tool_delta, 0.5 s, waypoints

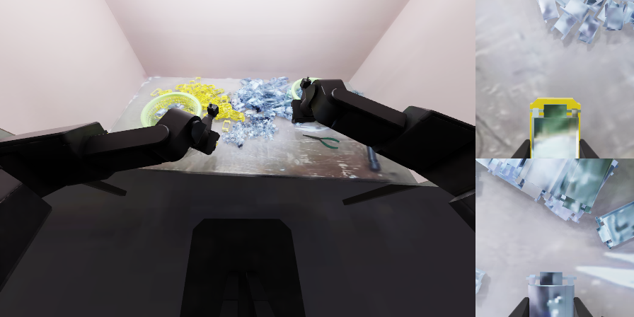R 231 382 388, 0 94 34, 100 0 2, 24. L -97 383 266, 14 94 30, 90 0 -44, 27. Base. Camera 441, 0 87 49, 100 0 0

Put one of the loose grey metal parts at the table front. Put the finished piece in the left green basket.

R456459490503499488489 L528454456496501504486 B500500500
